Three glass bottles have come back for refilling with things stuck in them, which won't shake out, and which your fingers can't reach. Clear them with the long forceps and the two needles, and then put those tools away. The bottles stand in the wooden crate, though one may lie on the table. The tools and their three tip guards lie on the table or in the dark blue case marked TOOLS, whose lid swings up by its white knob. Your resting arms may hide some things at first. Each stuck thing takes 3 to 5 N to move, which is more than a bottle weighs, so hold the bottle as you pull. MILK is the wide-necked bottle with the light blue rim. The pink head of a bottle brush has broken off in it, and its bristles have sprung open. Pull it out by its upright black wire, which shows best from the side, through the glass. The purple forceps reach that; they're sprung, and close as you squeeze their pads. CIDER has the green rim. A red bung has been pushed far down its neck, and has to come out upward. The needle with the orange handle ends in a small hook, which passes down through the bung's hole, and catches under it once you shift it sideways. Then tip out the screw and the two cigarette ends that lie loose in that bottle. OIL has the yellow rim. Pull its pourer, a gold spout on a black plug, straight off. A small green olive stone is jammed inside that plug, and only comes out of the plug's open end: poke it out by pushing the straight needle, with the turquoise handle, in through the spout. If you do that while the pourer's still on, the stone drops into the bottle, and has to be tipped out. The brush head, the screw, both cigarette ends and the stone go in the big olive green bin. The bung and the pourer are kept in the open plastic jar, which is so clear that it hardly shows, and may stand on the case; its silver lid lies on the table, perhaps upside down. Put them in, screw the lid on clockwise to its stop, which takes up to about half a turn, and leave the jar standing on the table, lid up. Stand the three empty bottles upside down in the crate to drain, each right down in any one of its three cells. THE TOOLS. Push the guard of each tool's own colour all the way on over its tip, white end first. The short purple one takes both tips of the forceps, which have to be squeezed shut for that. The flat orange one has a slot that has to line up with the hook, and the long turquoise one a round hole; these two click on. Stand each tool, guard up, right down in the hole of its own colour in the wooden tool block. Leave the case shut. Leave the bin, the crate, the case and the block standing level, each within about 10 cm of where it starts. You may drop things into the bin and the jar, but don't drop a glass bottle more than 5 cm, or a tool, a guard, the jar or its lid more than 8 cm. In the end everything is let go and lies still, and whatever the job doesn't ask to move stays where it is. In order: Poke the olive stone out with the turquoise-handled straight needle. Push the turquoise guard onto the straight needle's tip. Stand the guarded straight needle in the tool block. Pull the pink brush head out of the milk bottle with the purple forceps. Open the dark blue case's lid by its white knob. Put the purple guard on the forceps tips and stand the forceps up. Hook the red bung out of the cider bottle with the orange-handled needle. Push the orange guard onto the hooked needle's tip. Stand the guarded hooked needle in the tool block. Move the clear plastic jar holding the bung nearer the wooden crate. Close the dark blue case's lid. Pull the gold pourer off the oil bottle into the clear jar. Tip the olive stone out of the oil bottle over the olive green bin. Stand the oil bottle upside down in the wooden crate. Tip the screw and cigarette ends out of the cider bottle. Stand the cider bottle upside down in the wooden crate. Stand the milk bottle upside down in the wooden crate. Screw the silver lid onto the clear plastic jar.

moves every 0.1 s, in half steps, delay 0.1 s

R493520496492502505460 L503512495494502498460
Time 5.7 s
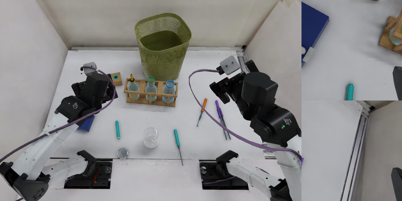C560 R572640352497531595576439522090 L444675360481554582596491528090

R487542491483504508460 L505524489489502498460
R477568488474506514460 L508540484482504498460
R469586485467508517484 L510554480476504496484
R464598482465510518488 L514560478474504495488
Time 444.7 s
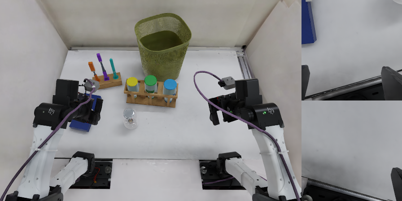C560 R569681337483582554595500530089 L438683337518582555595500469068

hold
hold
hold
hold
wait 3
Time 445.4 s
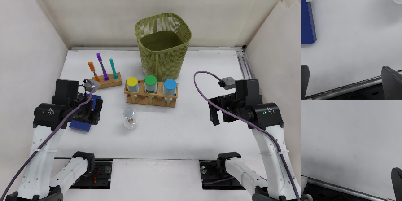C560 R569681337483582555595500530089 L438683337518582555595500469068

hold
hold
hold
hold
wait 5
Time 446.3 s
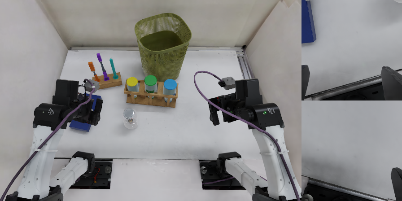C560 R569681337483582555595500530089 L438683337518582554595500469068

hold
hold
hold
hold
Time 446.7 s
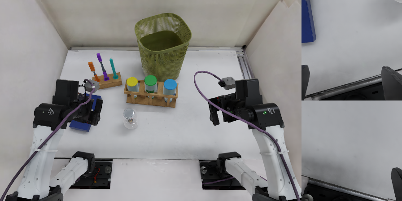C560 R569681337483582555595500530089 L438683337518582554595500469068

done
